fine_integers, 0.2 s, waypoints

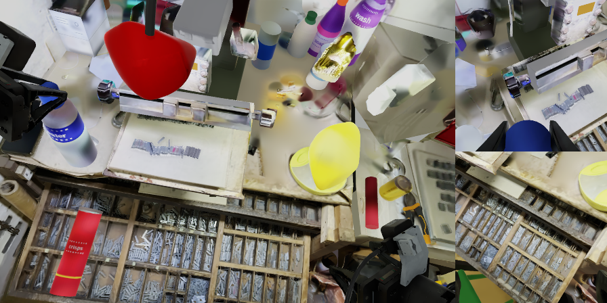R 302 -207 226, 45 54 -71, 67 -73 -13, 98. L 369 336 350, 79 -30 -53, -33 -94 4, 29. Camera 143 50 732, 50 2 -87, 26 -96 13
30229,-20670,22646,-24432,-8750,-9236,9820,36927,33649,35040,25574,-4054,14063,2922

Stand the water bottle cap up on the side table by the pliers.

30480,-19801,22237,-23433,-9665,-9661,9820,34540,29610,36105,24366,-5231,14398,0
